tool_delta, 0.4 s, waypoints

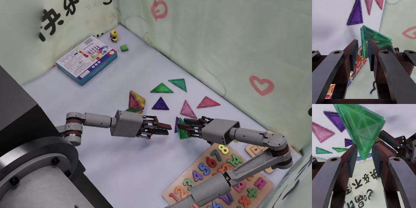R 91 785 423, -66 58 48, -70 -26 -66, 26. L 27 813 415, 87 47 11, 41 -84 37, 17. Camera 892, -1 84 54, 100 1 0

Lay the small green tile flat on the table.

R500500500500500500482 L491500551500497491501
